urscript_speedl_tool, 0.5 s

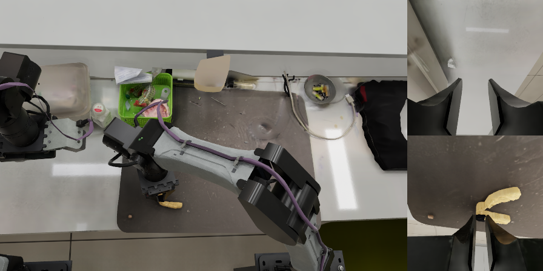R -22 821 178, 1 100 -1, 96 0 28, 13. L -310 731 247, 1 100 0, 8 -1 -100, 35. Camera 853, 9 92 37, 100 -10 0

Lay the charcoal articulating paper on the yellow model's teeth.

speedl(in_tool([0.001, -0.002, 0.000, 0.01, 0.00, -0.01]), a=5) # right
rq_move(166) # right
speedl(in_tool([0.000, 0.000, 0.000, 0.00, 0.00, 0.00]), a=5) # left
rq_move(155) # left
